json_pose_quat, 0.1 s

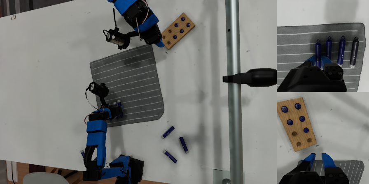R -128 -134 84, -22 29 -93, -40 84 36, 14. L 55 91 19, 1 -4 -100, 98 18 0, 12. Camera -263 -25 665, 34 7 -94, -94 -1 -34
{"right": {"position": [-0.128, -0.134, 0.084], "rotation": [0.074, 0.222, -0.958, -0.168], "gripper": 0.014}, "left": {"position": [0.055, 0.091, 0.019], "rotation": [0.015, 0.638, 0.770, -0.012], "gripper": 0.012}}

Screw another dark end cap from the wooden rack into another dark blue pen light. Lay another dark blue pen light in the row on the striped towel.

{"right": {"position": [-0.128, -0.137, 0.083], "rotation": [0.073, 0.225, -0.958, -0.164]}, "left": {"position": [0.054, 0.096, 0.015], "rotation": [0.012, 0.639, 0.769, -0.009], "gripper": 0.000}}
